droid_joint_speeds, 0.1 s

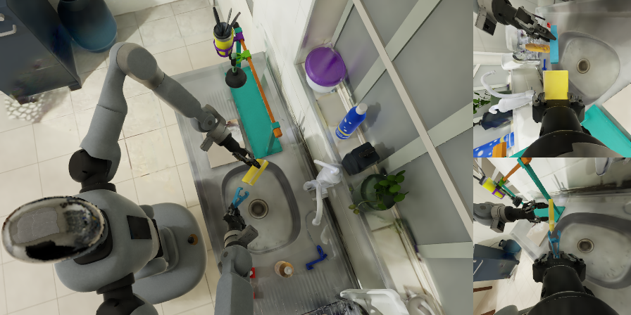R joints -136 -49 75 119 134 -11 6, 391 22 138, 18 67 -72, 52 -69 -51, 19. L joints 123 43 -38 -108 1 -6 -28, 524 139 149, 52 -70 -48, -24 42 -87, 72. Camera 347 -166 1444, 8 28 -96, 96 -29 0

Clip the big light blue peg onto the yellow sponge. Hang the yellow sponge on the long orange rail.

[0.01, -0.01, -0.02, 0.00, 0.00, 0.02, -0.01, 1.00, 0.01, 0.00, -0.01, 0.02, 0.00, -0.02, 0.00, 0.70]
